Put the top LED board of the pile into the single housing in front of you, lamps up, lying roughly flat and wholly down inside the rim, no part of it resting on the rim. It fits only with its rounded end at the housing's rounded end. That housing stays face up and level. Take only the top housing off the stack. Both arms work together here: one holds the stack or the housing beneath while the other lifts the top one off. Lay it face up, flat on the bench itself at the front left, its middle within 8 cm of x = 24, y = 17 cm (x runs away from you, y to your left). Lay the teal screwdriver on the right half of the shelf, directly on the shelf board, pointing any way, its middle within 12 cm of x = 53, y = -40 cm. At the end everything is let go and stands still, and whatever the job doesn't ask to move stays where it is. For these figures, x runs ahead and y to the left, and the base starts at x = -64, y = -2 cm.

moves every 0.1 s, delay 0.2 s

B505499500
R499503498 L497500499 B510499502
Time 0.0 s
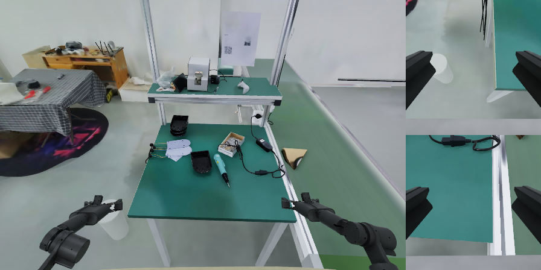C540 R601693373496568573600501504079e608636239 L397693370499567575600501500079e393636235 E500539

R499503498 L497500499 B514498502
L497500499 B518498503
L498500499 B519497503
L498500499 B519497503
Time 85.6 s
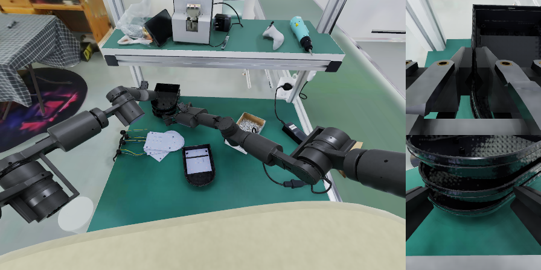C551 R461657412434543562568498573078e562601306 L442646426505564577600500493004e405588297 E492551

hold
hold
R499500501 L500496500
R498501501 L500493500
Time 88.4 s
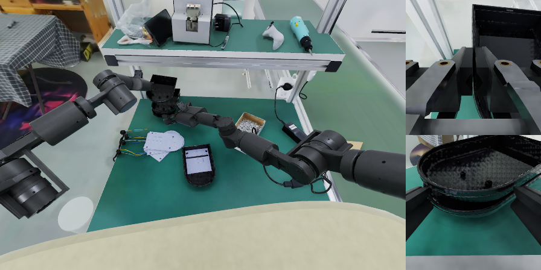C551 R460658413434543562568499573078e558600305 L440631423506564576600501492003e399586297 E492551

L498497499
hold
hold
hold
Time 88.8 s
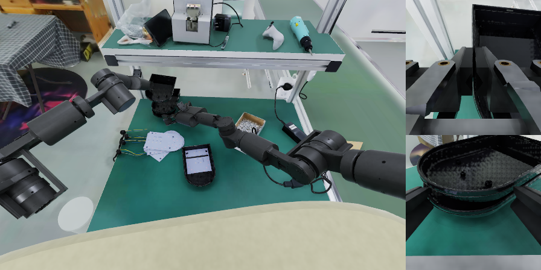C551 R460658413434543562568499573078e558600305 L439630423506564576600501492003e398586297 E492551

hold
L499500499e498501499
L497500495499501499498e492505497
L494501489499503498498e483509494
L491501482499505497498e475514490
L488500476498506498498e471516487
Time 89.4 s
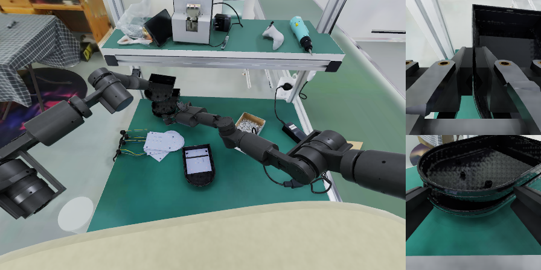C551 R460658413434543562568499573078e558600305 L438630421508564576599499490003e394588296 E492551

L487498472498507498498e469516485
L487495468499508498498e467516483
L487494465499508499498e466515481
L489493463500509500498e468512480
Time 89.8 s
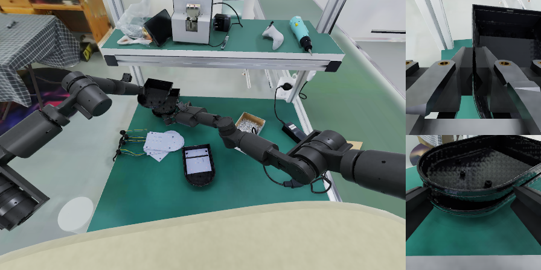C551 R460658412434543562568499573078e558600305 L434628409518565573598496479003e382594290 E492551

L490492464501509501498e471510480
L492493468500508501498e476508483
L494494475500506501498e483505487
L497496484500503501498e489503492
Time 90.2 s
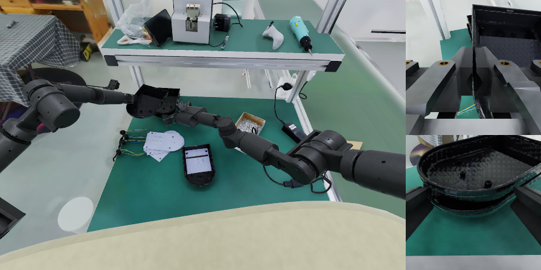C551 R460658412434543562568499573078e558600305 L430625395527566570594498467003e371599283 E492551

L499499493e495501497
hold
hold
hold
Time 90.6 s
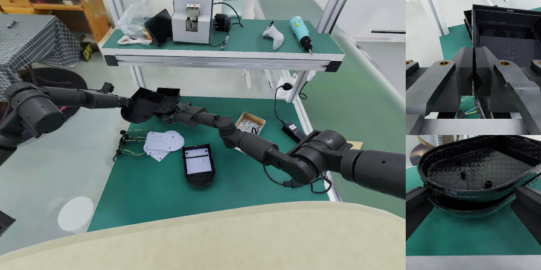C551 R460658412434543562568499573078e558600305 L429624391528566570593498464003e367600280 E492551

hold
L500502498500501500498e499502498
L500507490498505500498e499506494
L501514480496509500498e498511489
L502517472495512499498e498515485
L504517466496516498498e499518481
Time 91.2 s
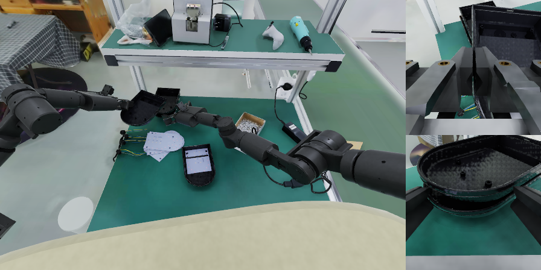C551 R460658412434543562568499573078e558600305 L429627387533568566590498457003e367603277 E492551

L506514464498517497498e499519480
L506510464499516497498e499517480
L505505468501515497498e500514482
L504502475502512497498e500511485
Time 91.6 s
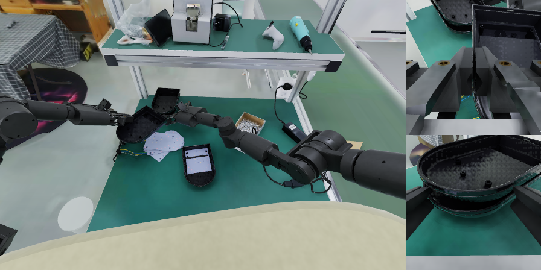C551 R460658412434543562568499573078e558600305 L431633372549569554577494436003e366609270 E492551

L503501484501507498498e500507491
L501500494e500502497
hold
hold
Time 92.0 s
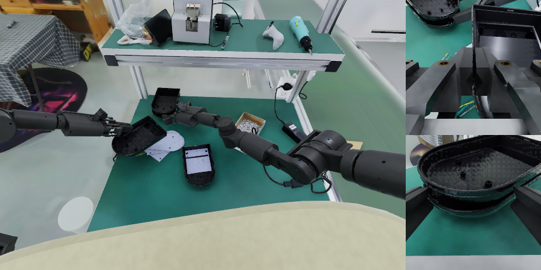C551 R460658412434543562568499573078e558600305 L432633365557566549569494428003e366613266 E492551

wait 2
L501504496499502500498e499500499
L502514487498507501498e497501496
L502525476497512502498e495502492
L503532466497516501498e493504489
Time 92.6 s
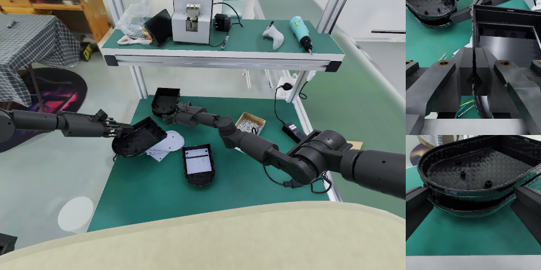C551 R460658412434543562568499573078e558600305 L433635363559567545565494424003e365613265 E492551

L504532460497518499498e492504487
L505527459497518497498e492503488
L504521463499517496498e493502489
L503514471500513495498e494501491
